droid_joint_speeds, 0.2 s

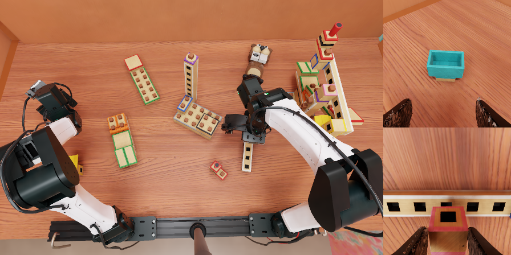R joints 18 99 69 -62 4 -62, 288 -171 78, -1 -8 -100, 98 -18 1, 30. L joints 26 114 59 23 -20 -13, 434 526 80, 57 65 -50, 76 -65 1, 57. Camera 60 34 796, 34 -1 -94, -3 -100 0

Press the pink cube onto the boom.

[0.00, 0.01, 0.03, -0.02, 0.00, 0.00, 1.00, 0.00, 0.00, 0.00, 0.00, 0.00, 0.00, 0.40]
